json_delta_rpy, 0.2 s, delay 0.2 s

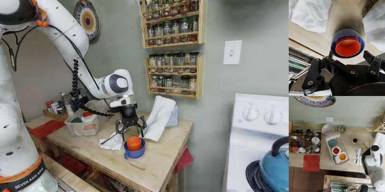R 359 -213 71, -30 -30 -91, 70 -71 0, 88. Camera -77 -593 508, 78 52 -35, 52 -85 -10

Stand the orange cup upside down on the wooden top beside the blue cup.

{"arm": {"position": {"x": 0.5, "y": -0.2, "z": -6.6}}}
